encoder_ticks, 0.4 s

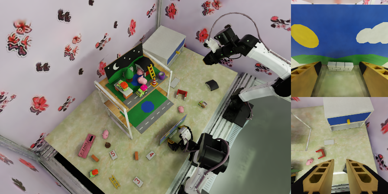R joints -7 62 68 -60 -1 -1, 272 -333 242, 58 -5 -82, -9 -100 0, 25. L joints -79 111 18 55 -63 -36, 205 61 25, 95 -15 -29, -16 -99 1, 89. Camera 119 448 1024, 31 -42 -86, -81 -59 0
1974,2749,2821,1361,2037,2036,25,1147,3312,2258,2668,1330,1643,89

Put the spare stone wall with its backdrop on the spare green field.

1974,2749,2821,1361,2037,2036,26,1154,3331,2241,2715,1357,1671,88
